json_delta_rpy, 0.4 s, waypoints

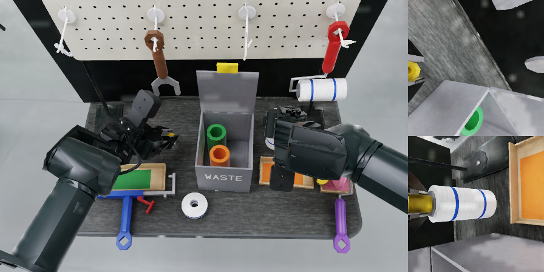R 620 -143 172, 71 -9 -70, 12 99 0, 22. L 610 134 96, 50 -51 -70, -72 -70 0, 23. Camera 145 -1 865, 52 5 -85, 1 -100 -5

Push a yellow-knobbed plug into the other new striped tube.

{"right": {"position": {"x": -46.0, "y": -13.1, "z": 81.0}, "rotation": {"roll": 16.5, "pitch": -5.6, "yaw": 8.9}, "grip": 0.00}, "left": {"position": {"x": -41.8, "y": 26.0, "z": 22.9}, "rotation": {"roll": -21.7, "pitch": -2.7, "yaw": 0.1}, "grip": 0.00}}
